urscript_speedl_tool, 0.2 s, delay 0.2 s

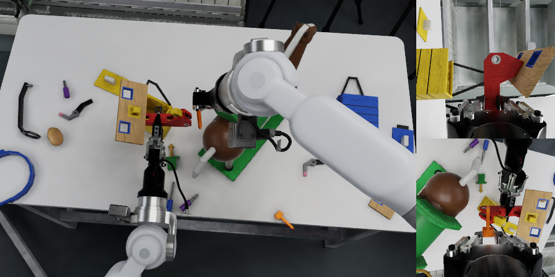R -18 784 368, -34 89 31, -94 -32 -12, 20. L -117 897 385, 4 -9 100, 3 -100 -9, 26. Camera 1081, 0 94 35, 100 0 0

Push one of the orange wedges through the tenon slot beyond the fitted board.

speedl(in_tool([-0.048, 0.091, 0.090, -0.20, -0.06, 0.19]), a=5) # right
rq_move(255) # right
speedl(in_tool([0.000, 0.000, 0.000, 0.00, 0.00, 0.00]), a=5) # left
rq_move(255) # left
